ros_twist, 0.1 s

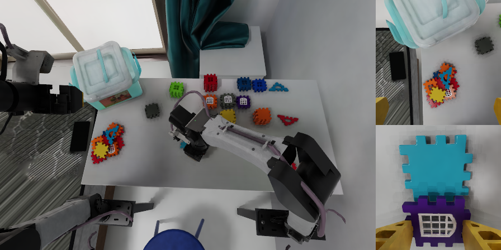R 232 -8 29, 1 2 -100, 88 -47 0, 43. L 273 348 309, 47 0 -88, -2 -100 -1, 94. Camera 54 -5 719, 36 6 -93, 6 -100 -4

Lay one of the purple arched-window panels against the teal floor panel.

right_twist: {linear: {x: -0.005, y: -0.006, z: -0.004}, angular: {x: -0.01, y: -0.01, z: -0.03}}
right_gripper: {position: 0.028}
left_twist: {linear: {x: 0.000, y: 0.000, z: 0.000}, angular: {x: 0.00, y: 0.00, z: 0.00}}
left_gripper: {position: 0.094}
